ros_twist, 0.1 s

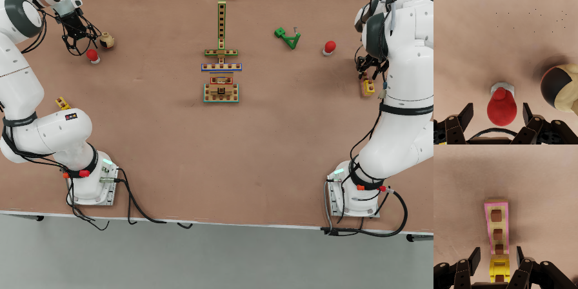R 469 -646 35, -38 -1 -93, -2 -100 2, 59. L 549 645 52, -44 -28 -85, 53 -85 0, 78. Camera -307 -3 1138, 36 2 -93, 5 -100 -1

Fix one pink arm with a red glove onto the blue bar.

right_twist: {linear: {x: -0.011, y: -0.005, z: -0.028}, angular: {x: -0.03, y: 0.01, z: 0.01}}
right_gripper: {position: 0.051}
left_twist: {linear: {x: -0.010, y: -0.010, z: -0.024}, angular: {x: 0.00, y: 0.00, z: 0.00}}
left_gripper: {position: 0.070}
